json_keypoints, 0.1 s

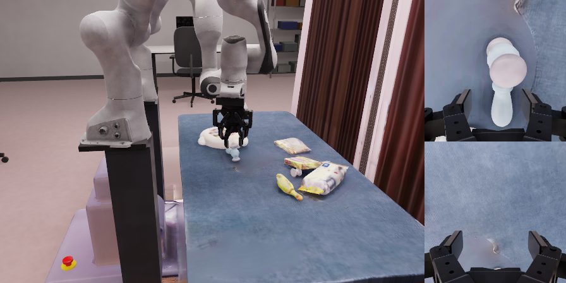R 351 -217 184, 0 0 -100, -96 29 0, 70. L 395 -3 61, 2 -1 -100, -98 -17 -2, 52. Camera 167 -1289 603, 10 92 -38, 99 -11 0
{"right": {"points": [350.9, -217.2, 304.2, 394.3, -229.9, 184.3, 308.4, -203.4, 184.1]}, "left": {"points": [392.6, -1.7, 181.0, 359.6, -8.9, 60.5, 430.1, 3.5, 61.7]}}

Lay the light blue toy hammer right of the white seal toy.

{"right": {"points": [350.9, -217.2, 304.1, 394.3, -230.0, 184.2, 308.3, -203.4, 184.0]}, "left": {"points": [386.8, -0.4, 260.6, 350.8, -6.5, 140.7, 421.9, 5.6, 140.5]}}
